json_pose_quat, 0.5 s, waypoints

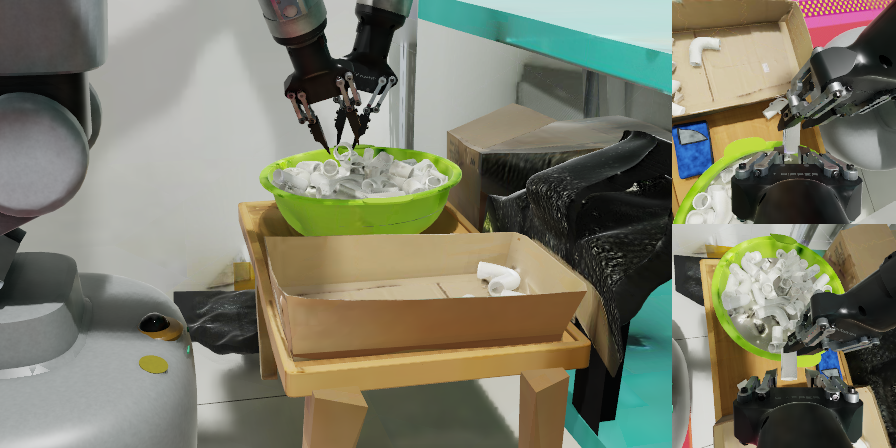R 394 -1 190, 35 30 -89, 94 -18 31, 39. L 405 30 177, -27 -10 -96, -93 27 24, 19. Camera 186 -1129 477, 16 93 -33, 98 -17 0
{"right": {"position": [0.394, -0.001, 0.190], "rotation": [0.003, 0.731, 0.641, 0.235], "gripper": 0.039}, "left": {"position": [0.405, 0.030, 0.177], "rotation": [0.140, 0.604, -0.783, -0.044], "gripper": 0.019}}

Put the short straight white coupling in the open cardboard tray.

{"right": {"position": [0.398, 0.002, 0.178], "gripper": 0.040}, "left": {"gripper": 0.004}}
